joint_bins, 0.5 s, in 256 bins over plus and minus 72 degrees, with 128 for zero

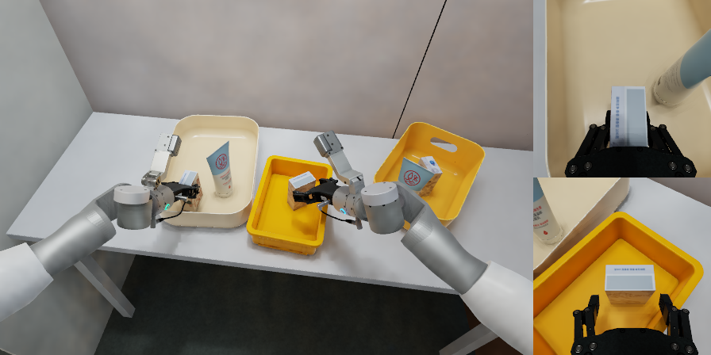R joints 65 41 -69 -92 83 42 -20, 595 -64 106, 64 43 -63, 55 -83 0, 71. L joints -71 55 82 -93 -101 29 33, 600 244 77, 74 -12 -66, -15 -99 1, 29. Camera 69 1 762, 64 5 -76, 8 -100 0

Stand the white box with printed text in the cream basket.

128 119 124 142 122 124 133 255 128 128 128 128 128 128 128 74
